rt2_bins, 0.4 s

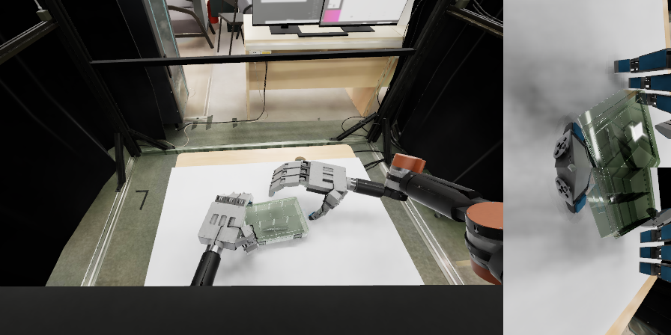R 517 -170 31, -4 17 -99, -74 -67 -9, 126, tips -102 -38 148, -154 -187 135, -125 -205 133, -96 -222 131. L 415 26 30, -3 -7 -100, 95 31 -5, 102, tips -102 38 147, -145 186 137, -106 187 141, -54 161 135. Base. Head 0 50. Camera 129 -1 701, 64 1 -77, 0 -100 -1

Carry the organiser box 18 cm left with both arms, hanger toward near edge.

0 127 130 127 128 128 128 25 128 128 128 128 128 128 128 128 128 128 128 128 128 128 128 128 128 128 88 128 128 128 128 128 128 128 128 128 128 128 128 128 128 128 128 128
